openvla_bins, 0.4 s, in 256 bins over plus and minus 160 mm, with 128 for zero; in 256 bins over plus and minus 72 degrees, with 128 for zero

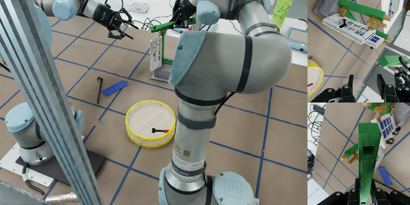R 81 -338 1104, -42 28 86, 16 96 -23, 20. L -87 -302 1105, 86 42 30, 50 -82 -28, 43. Camera 928, 0 -68 -73

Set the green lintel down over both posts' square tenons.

142 120 168 93 132 160 0 143 118 163 188 148 148 119
